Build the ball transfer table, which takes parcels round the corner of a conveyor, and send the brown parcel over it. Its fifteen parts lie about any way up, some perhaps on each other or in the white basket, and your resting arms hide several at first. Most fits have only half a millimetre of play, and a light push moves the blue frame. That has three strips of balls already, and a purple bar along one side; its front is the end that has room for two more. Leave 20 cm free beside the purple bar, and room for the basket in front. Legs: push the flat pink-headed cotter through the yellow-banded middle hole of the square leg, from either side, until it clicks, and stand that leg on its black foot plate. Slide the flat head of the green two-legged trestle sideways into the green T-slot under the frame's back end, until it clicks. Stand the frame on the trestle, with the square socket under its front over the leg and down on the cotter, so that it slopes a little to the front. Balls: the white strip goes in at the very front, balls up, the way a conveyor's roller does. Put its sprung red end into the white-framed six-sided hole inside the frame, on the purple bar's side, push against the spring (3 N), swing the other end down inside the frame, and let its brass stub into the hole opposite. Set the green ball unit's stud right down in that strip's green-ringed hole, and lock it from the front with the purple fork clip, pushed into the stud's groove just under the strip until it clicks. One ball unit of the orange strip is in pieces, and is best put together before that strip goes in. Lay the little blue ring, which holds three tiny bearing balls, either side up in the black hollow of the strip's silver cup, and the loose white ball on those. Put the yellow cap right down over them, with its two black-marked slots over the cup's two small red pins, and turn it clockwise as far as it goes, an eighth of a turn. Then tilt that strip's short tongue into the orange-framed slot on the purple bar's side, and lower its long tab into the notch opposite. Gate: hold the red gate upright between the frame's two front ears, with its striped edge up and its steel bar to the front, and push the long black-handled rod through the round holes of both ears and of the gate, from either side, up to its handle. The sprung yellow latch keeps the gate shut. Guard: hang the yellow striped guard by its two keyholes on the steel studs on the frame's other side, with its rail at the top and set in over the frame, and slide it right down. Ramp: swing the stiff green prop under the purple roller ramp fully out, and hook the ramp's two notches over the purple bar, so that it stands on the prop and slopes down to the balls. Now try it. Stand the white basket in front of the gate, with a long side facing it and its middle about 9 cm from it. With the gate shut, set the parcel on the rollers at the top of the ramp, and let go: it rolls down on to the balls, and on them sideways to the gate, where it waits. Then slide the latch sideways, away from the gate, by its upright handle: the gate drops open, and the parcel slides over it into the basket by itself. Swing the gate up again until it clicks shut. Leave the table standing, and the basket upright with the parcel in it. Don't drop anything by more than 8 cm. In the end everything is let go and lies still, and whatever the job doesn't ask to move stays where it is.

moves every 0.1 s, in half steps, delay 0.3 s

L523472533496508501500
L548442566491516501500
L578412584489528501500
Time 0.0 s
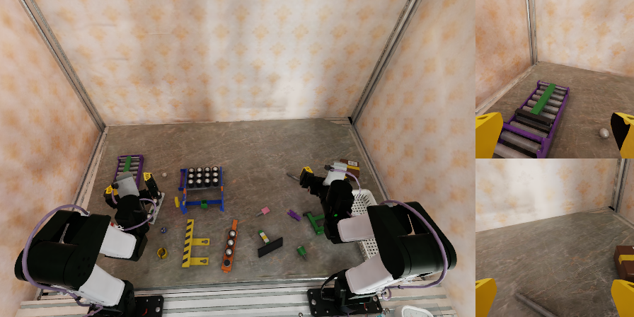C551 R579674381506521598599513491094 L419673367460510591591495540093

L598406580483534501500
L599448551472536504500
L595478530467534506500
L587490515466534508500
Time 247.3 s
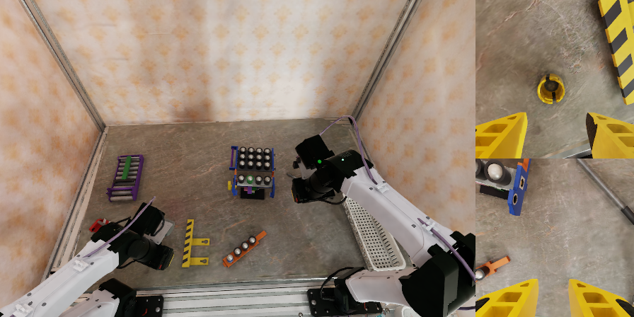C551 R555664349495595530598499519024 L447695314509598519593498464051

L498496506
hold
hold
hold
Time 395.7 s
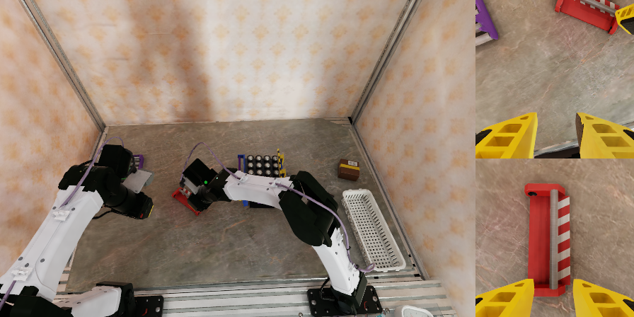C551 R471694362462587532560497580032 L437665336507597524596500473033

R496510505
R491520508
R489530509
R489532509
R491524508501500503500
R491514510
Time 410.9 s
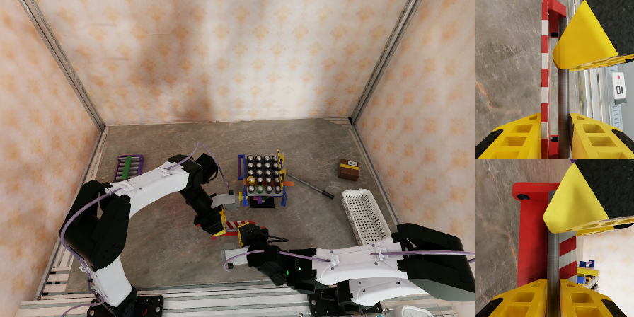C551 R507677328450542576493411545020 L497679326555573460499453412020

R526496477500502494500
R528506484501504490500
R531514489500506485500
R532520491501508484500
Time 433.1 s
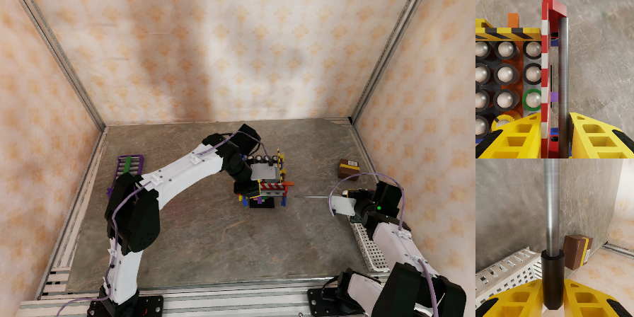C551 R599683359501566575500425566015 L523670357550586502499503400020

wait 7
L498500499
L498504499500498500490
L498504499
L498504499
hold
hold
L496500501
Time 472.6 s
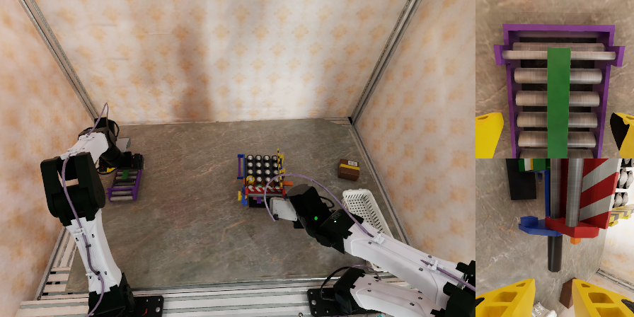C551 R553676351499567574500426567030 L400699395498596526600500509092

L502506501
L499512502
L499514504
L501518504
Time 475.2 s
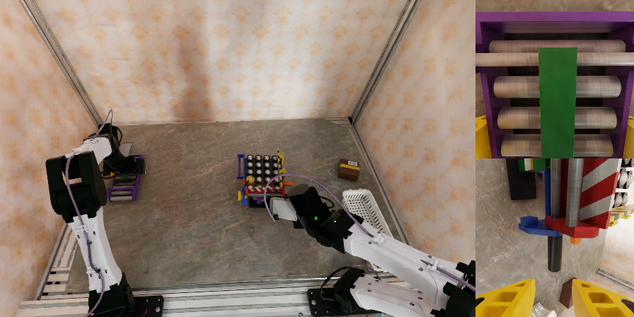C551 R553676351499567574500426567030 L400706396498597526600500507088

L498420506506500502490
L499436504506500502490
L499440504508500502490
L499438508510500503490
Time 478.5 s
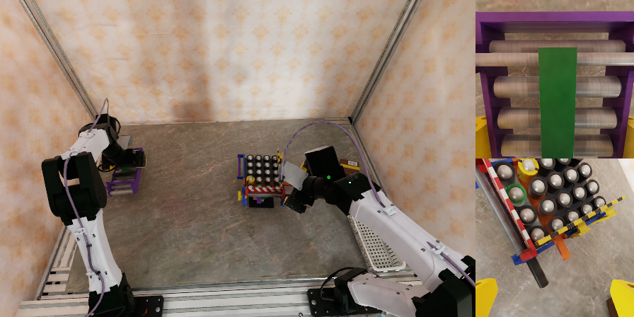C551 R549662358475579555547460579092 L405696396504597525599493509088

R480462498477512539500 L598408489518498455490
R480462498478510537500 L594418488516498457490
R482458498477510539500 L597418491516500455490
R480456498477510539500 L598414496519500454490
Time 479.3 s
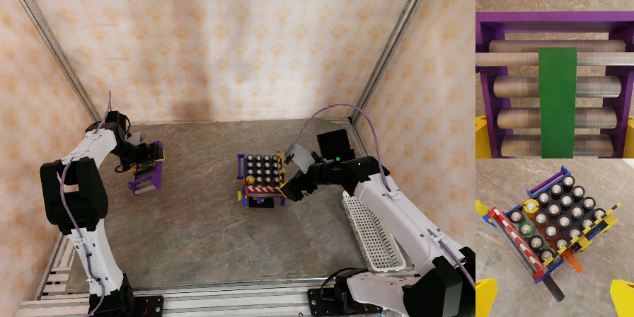C551 R546655360456577546565492576092 L429684393534589532591461512088

R480454498477510539500 L597402499525500453490
R480454498476510541500 L596398501526500452490
R480456498477510539500 L592400502526500452490
R480454498477510539500 L594396503526502452490
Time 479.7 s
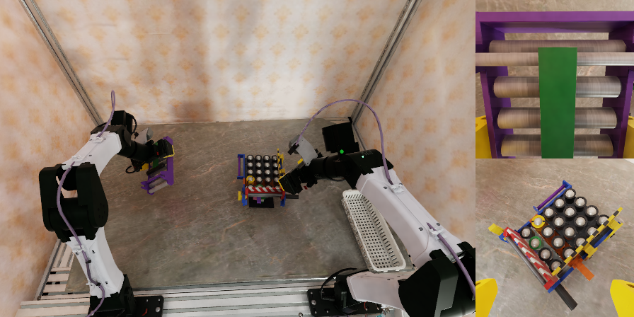C551 R544651362447573542569508572092 L441677392546581536583446513088

R479450500477510539500 L596392501528502450490
R480450502478510537500 L590392499528502452490
R480448502479510539500 L593388498528502450490
R480448502478510541500 L592382500530504451490
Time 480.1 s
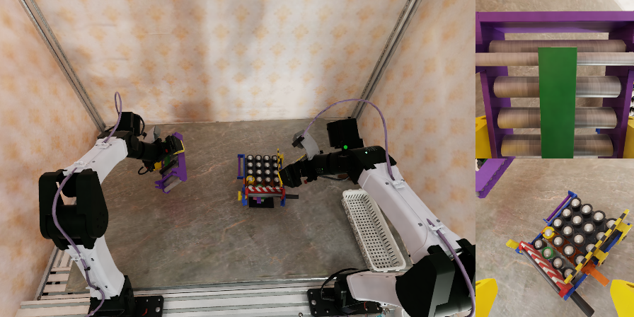C551 R542647362438568539571526566092 L453672391558570541573432513088

R482448505481510540500 L586384500532504453490
R481444508483510541500 L589380499532504452490
R479440512485510541500 L589376497533504450490
R481440513485508539500 L583376495534504452490
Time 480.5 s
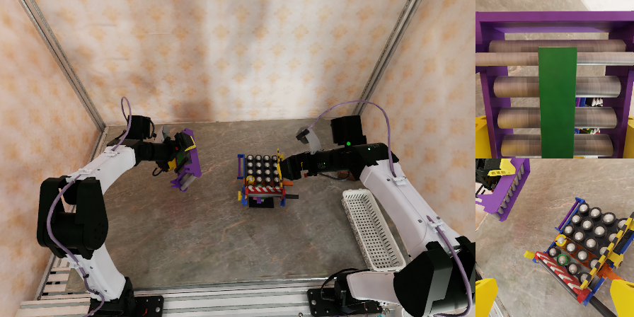C551 R541643363430562536569546556092 L467665390569556546557419513088

R482436511487508540500 L586370494534504452490
R482432509487510540500 L585364491537504451490
R483430507490508539500 L578366491538502453490
R483432507489510541500 L576364491538500453490
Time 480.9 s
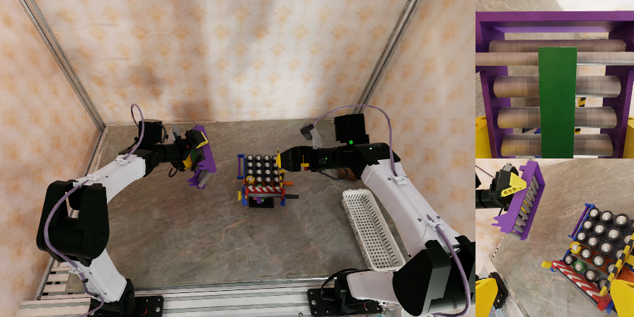C551 R539639364424554536564561546092 L480660390576542550542410512088

R485434508487510542500 L574360492539498451490
R486442504488508538500 L565364493538496453490
R485444500485508539500 L566368492538496453490
R484442499485508539500 L565376493534494452490
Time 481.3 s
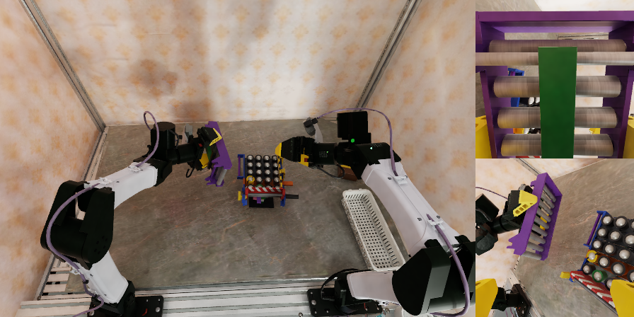C551 R537634366419545537558572538092 L491654388581528551527404508088

R484440497488506538500 L561390494532494453490
R484438499490508539500 L563398495530492453490
R485438500490508539500 L558398497530492453490
R488440498490508537500 L552392496531490455490
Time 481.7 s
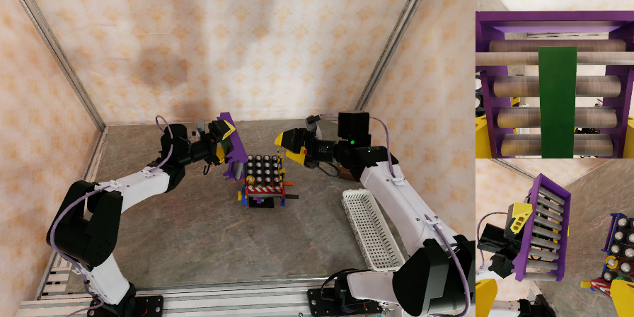C551 R535630369415534539546585525092 L506641386585506553507400500088

R490444497495504528500 L530390499531492462490
R490452491500500519500 L521380500533490462490
R492460487505496512500 L515376500535492463490
R493466483506496508500 L517382499532492464490
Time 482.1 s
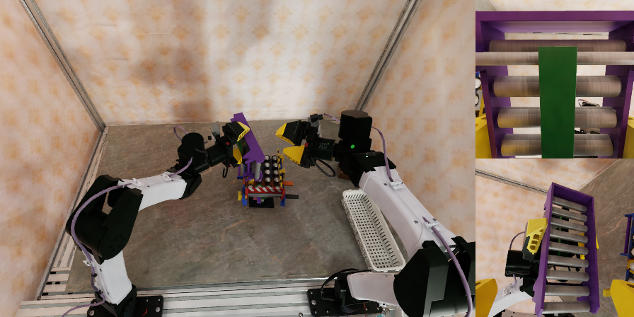C551 R535627371414526543535592515092 L516641385584497554496400501088

R493470483506494506500 L517392493531494468490
R493472481509494505500 L514400490529496469490
R495476484508494502500 L507402492528496471490
R495486490506496502500 L504404493527496473490
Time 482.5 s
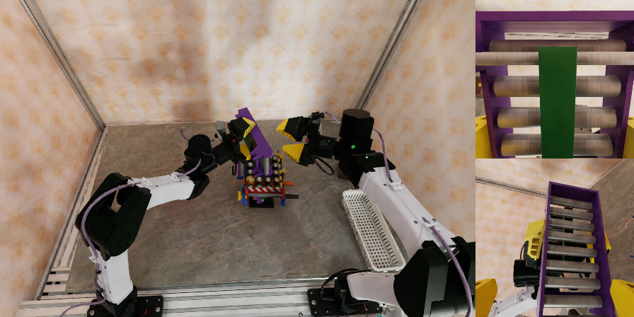C551 R535625371413522544531594513092 L521636386581487557486401497088

R495496494 L504404493527496473490
L505404491529496474490
L504408489529496476490
L497412489526496477490
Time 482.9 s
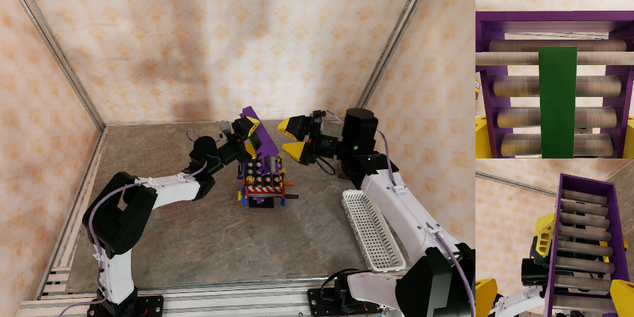C551 R534621369412519543529594517092 L524634386580482557482402495088

L493414489526496479490
L490416491526498479490
L488416490525498481490
L490418491525498481490
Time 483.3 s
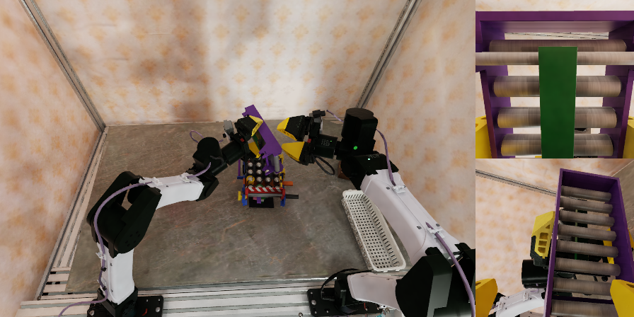C551 R534621369412519543529594517092 L525633386579480558479402494088

L490418491525498481490
L490424491524498483490
L491442489519500487490
L493464489513500492490
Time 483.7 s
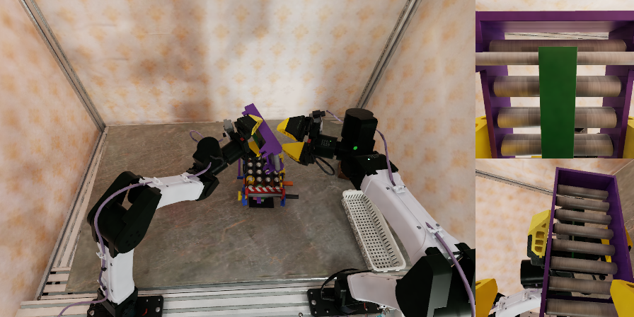C551 R534622369412519543529594517092 L525631386578477558477403492088

L494478492508500494490
L495486494
L497492497
hold
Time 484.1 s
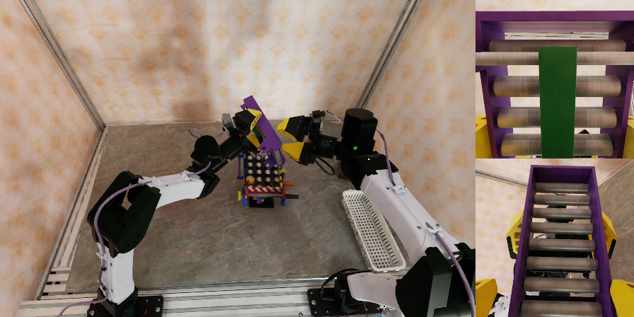C551 R534622369412519543529594517092 L525624385577468556472405485088

hold
hold
R494502505
R489502507
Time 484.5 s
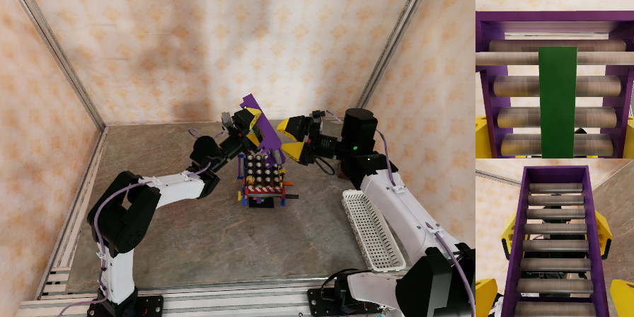C551 R534622369412519542529594517092 L524622385576466555470406483088

R486504510
R486506517
R484508518
R482508517
R482510515
R486510512 L503502497
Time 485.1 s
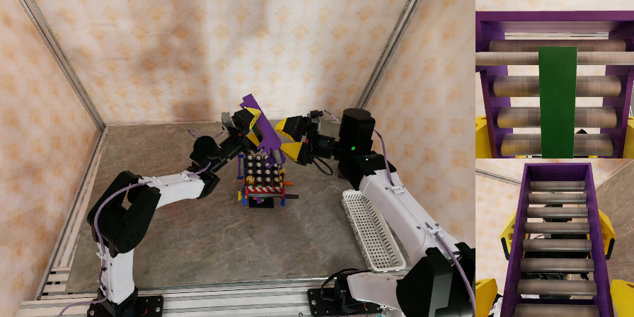C551 R532622369412519543529594517092 L524622385576466556470406483088

R486510510 L506502495
R489510509 L506502494
R489510509 L506502494
R487510508 L506502494
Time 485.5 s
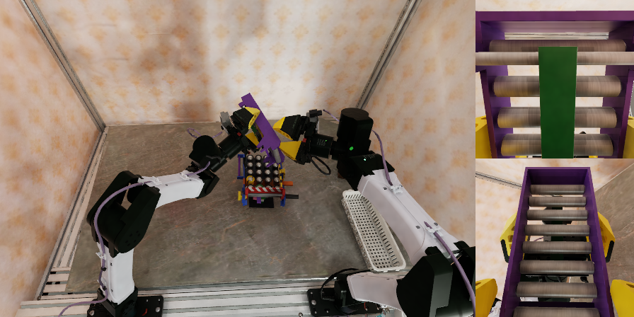C551 R532622370413519545530594518092 L523622386575466556470406483088

R489510507 L506502495
R491506501 L504498493
R492504499 L505496491
R492504498 L505496491
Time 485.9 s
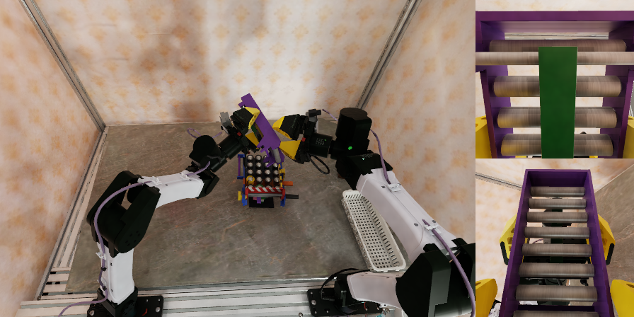C551 R531622371413519545530594518092 L523623386575467557471406483088

R492504498 L505494491
R493502496 L505494491
R493502496 L505494491
R493502496 L505494491
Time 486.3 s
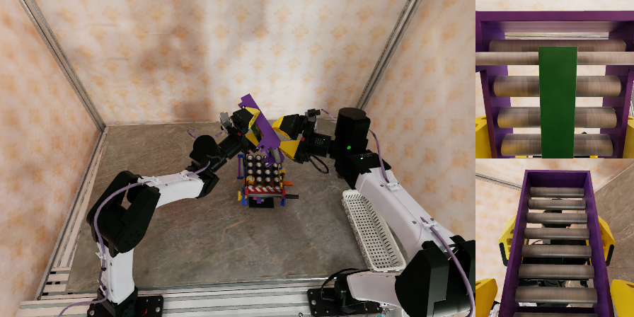C551 R531623372413519545530594517092 L523623386575468558472405484088

R493502496 L505494491
R493502496 L505494491
R493502496 L505494491
R493500496 L505494491
R493500496 L505494491
R488502498 L505494491
R483504501 L505494491
R480504502 L505494491
R479502502 L505492491
R474502502 L506490489
R475502500 L508490488
R477500499 L511490487503506499490
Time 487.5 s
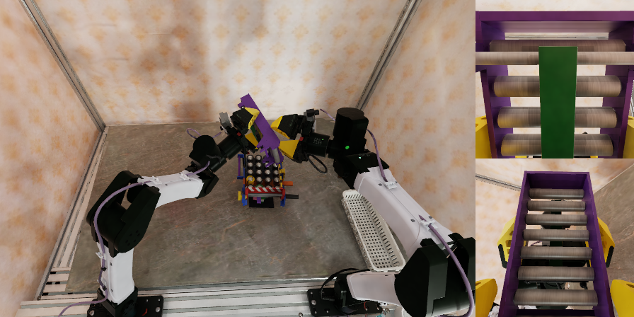C551 R530623373413519545530594517092 L523624387575468558472405483088

R481498494498494499500 L514488483503506499490
R492492498 L507488490
R516484509504506499500 L479490519503494499490
R520482510504508499500 L467496531501488498490
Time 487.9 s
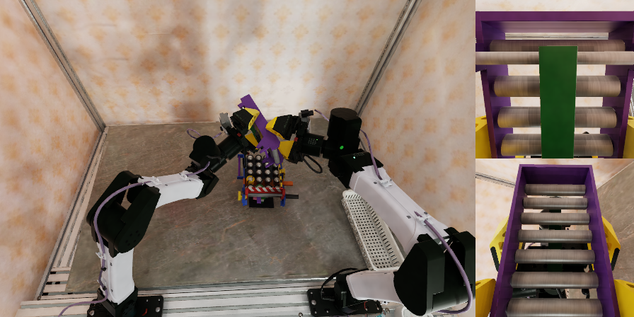C551 R526625373412520542529594517092 L525624385576468556472405484088

R518482510504508499500 L472496529501490498490
R515484507504506499500 L484498518499492497490
R513490506503506499500 L495498509
R510494503 L501498504
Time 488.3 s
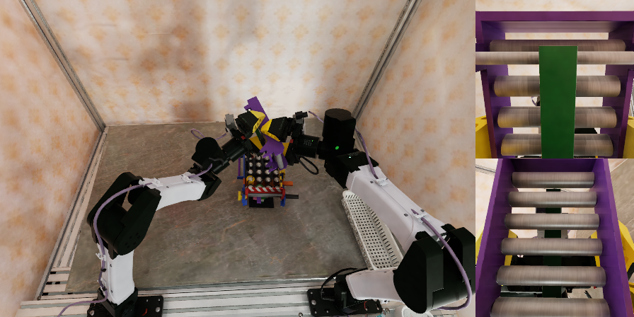C551 R524625372411520540529594517092 L525623383578467554471406484088

R506496500 L501498504
R504496499
R504496499
R504494499
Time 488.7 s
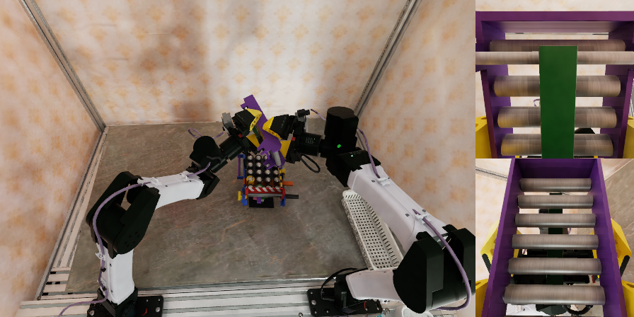C551 R525624373411520541529594516092 L524623384577467555471406484088

R503494499
hold
L502504501
L502506501
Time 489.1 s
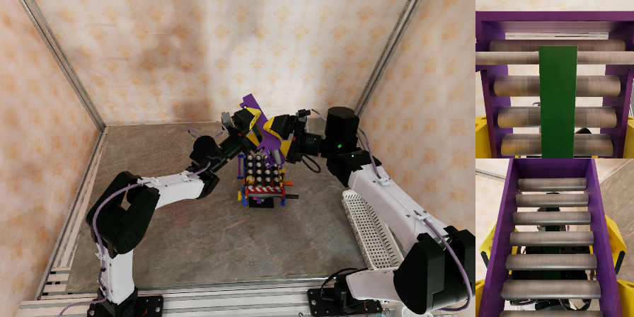C551 R526624373412520542529594516092 L524622385576466556471406483088

L502506501
R493502502 L502506501
R488504505 L502506501
R483504507 L502504501
R484504510 L502506501
R485504508 L502504501
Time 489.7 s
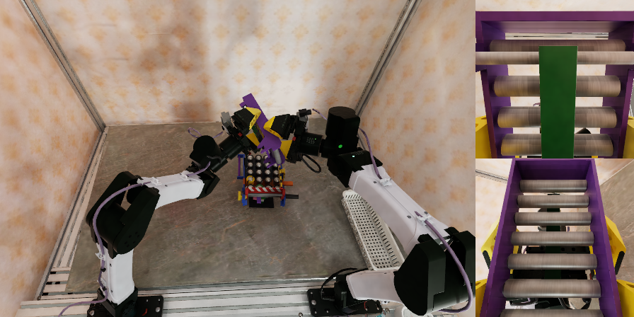C551 R526624373412520543530594517092 L524622385576466556471406483088

R486506506 L502504501
R486506506 L502504501
R486506506 L502504501
R486506506 L502504501
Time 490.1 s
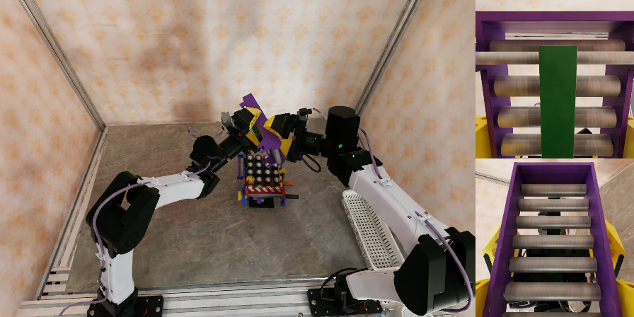C551 R526623373413520544531594517092 L524622385576466556471406483088

R487508506 L502504501
R493506508 L502504501
R496502505 L502504501
L503504499
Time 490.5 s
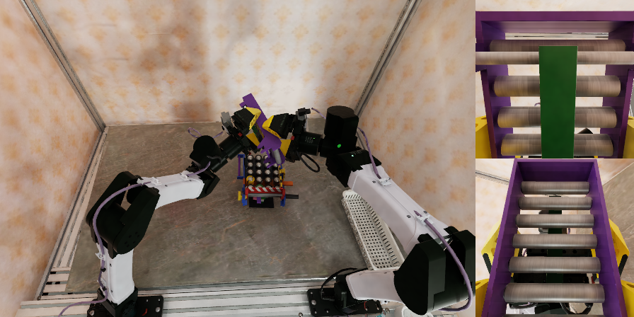C551 R525623373412521543530594517092 L524622385576466556471406483088

L502504501
hold
L502504501
L500504500
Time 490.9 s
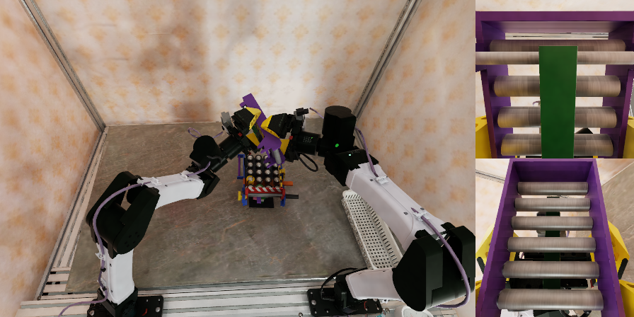C551 R524624374412520543530594517092 L524622385576466556471406483088

R500502500500500500460 L500504500
R500500500500500500460 L502504501
R502502501500500500460
R502502501500500500460
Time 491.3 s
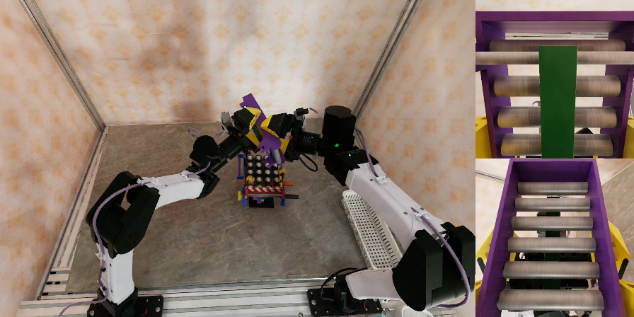C551 R524624374412520543530594517088 L524622385576466556471406483088

R502502501500500500460
R500502500
R500502500
hold
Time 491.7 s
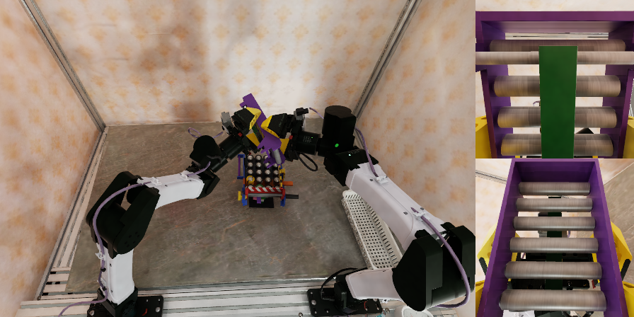C551 R524624374412520543530594517088 L524622385576466556471406483088

hold
L500500500500500500514
L500500500499500502506
L487490489503500499506
L474482481504500499500
L467490477
L464498469
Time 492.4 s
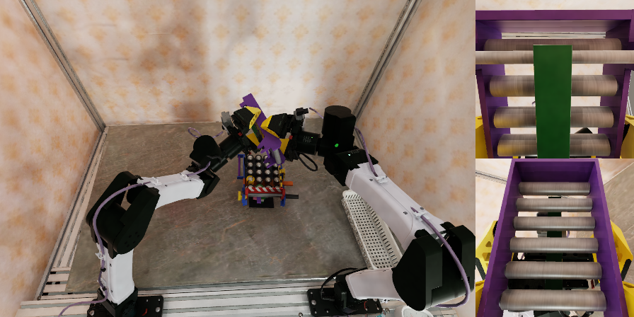C551 R524624374412520543530594517088 L524622385576466556470406483092

L453504464500500500500
L447506462
L446504464
R504502501 L460500473
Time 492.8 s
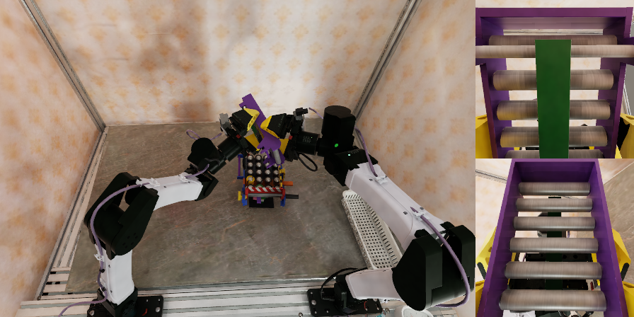C551 R524624374412520543530594517088 L522622383575465556470406482093

R504502501 L464498476
L467506477
L471524480494500506500
L474534483491500510500
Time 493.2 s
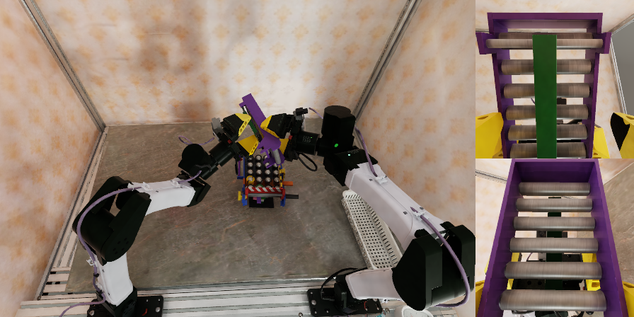C551 R524624374412520543530594517088 L517622379575463555468407481093

L476534484491500510500
L476534484491500510500
R499498496 L476532484491500508500
R499498496 L481532488491500508500
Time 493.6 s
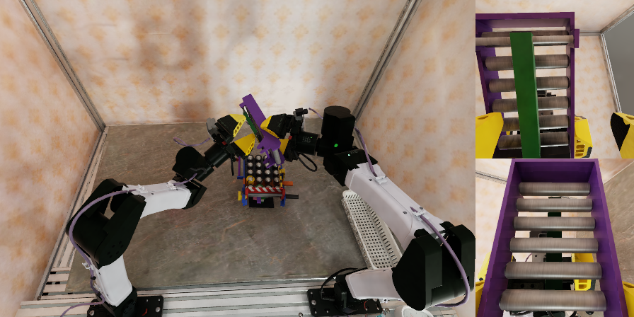C551 R524624374412520543530594517088 L513621377574461555467408479093

L484530491489500507500
R501496498 L487528494489500507500
R499496497 L487528494489500507500
R499496497 L489528494491500510500
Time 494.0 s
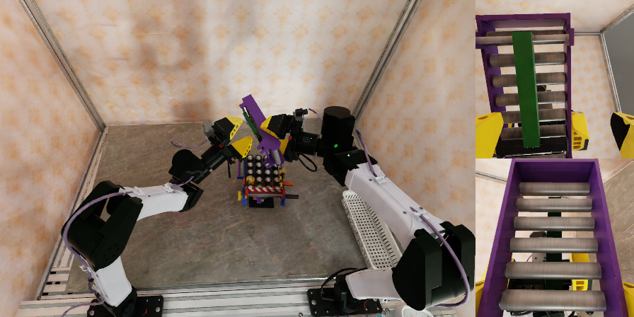C551 R524625374412520543530594516088 L512621376574461555468408479093

R499496497 L489530494491500510500
R501496498 L492526498491500508500
R501496498 L497524501491500508500
R501496498 L503522505492500506500
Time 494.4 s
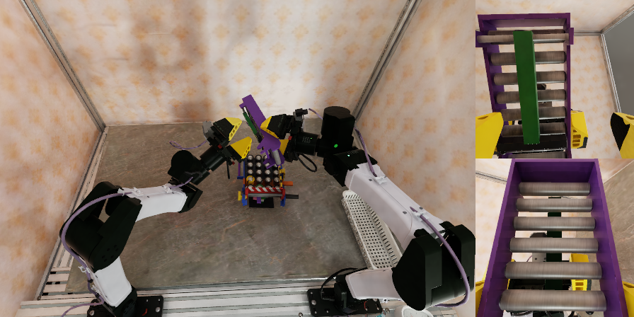C551 R524625374412520543530594516088 L511622375574462555468408480093

R499496497 L503516503494500505500
R499496497 L501508503
R499496497 L499504502
hold
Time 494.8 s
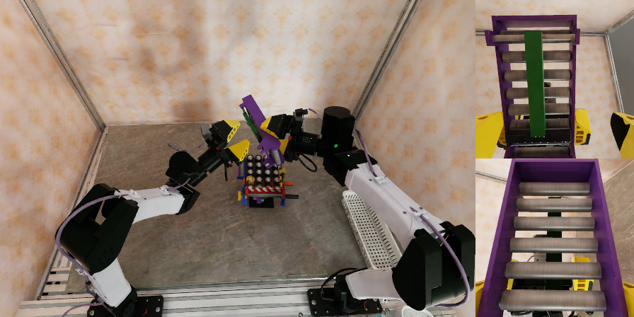C551 R524625374412520543530594516088 L510624375575466556470406483093

hold
hold
hold
R519478506514506494490 L494486506488508505500
